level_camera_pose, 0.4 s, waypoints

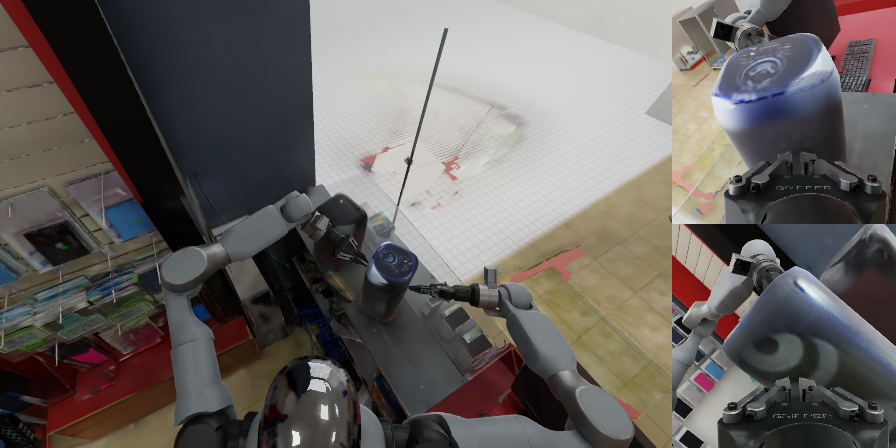R 253 885 477, -98 10 17, 19 71 68, 10. L 116 876 558, 78 56 -29, -53 33 -78, 11. Camera 1143, 1 77 64, 100 -2 0
R563721369402510517519571568010 L529719389578556471447533422011

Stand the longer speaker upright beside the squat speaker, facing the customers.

R563721371402510517519571568012 L533719388578555469446534423012
